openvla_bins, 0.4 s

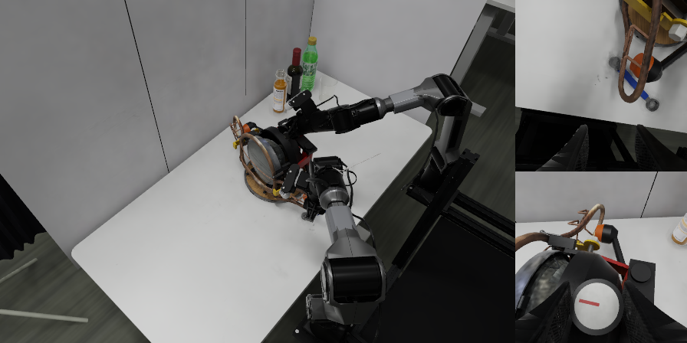R 86 -140 1158, -60 -3 80, 68 -55 49, 42. L 155 82 1012, 7 39 92, 38 -86 34, 37. Camera 1054, 0 -62 -79

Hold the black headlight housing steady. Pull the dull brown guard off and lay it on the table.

129 128 127 130 118 114 159 105 98 120 149 116 153 98
